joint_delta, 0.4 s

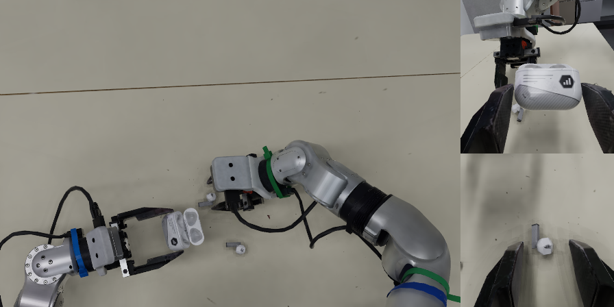R joints -63 -35 68 20 34 13 50, 286 32 20, -9 73 -67, 99 12 0, 35. L joints -4 51 -23 5 -44 -30 -64, 217 97 91, 22 -97 -6, -97 -22 -13, 54. Camera 81 17 940, 28 -1 -96, -4 -100 0

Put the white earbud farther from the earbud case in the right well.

R509512506513494492493501 L500500500500500500500459
